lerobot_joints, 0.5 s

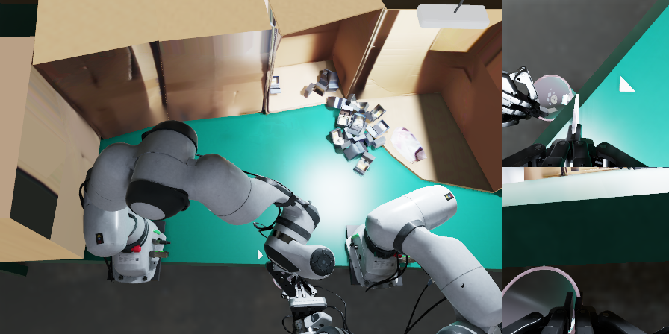R joints 23 -76 140 -127 21 122 139, -99 -152 -110, 92 11 -37, 8 -99 -9, 7. L joints -79 26 -23 -122 25 132 108, -77 -105 37, 17 15 -97, 72 66 23, 3. Camera -300 29 1284, 42 -1 -91, 2 -100 1
{"right_j1.pos": 23.5, "right_j2.pos": -76.0, "right_j3.pos": 139.7, "right_j4.pos": -126.8, "right_j5.pos": 20.7, "right_j6.pos": 121.7, "right_j7.pos": 138.9, "right_grip.pos": 7, "left_j1.pos": -78.6, "left_j2.pos": 25.6, "left_j3.pos": -23.1, "left_j4.pos": -121.8, "left_j5.pos": 24.6, "left_j6.pos": 132.4, "left_j7.pos": 108.3, "left_grip.pos": 3}

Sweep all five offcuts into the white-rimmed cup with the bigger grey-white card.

{"right_j1.pos": 23.5, "right_j2.pos": -76.0, "right_j3.pos": 139.7, "right_j4.pos": -126.8, "right_j5.pos": 20.7, "right_j6.pos": 121.7, "right_j7.pos": 138.9, "right_grip.pos": 0, "left_j1.pos": -73.2, "left_j2.pos": 12.6, "left_j3.pos": -22.2, "left_j4.pos": -137.9, "left_j5.pos": 8.9, "left_j6.pos": 136.4, "left_j7.pos": 87.2, "left_grip.pos": 0}
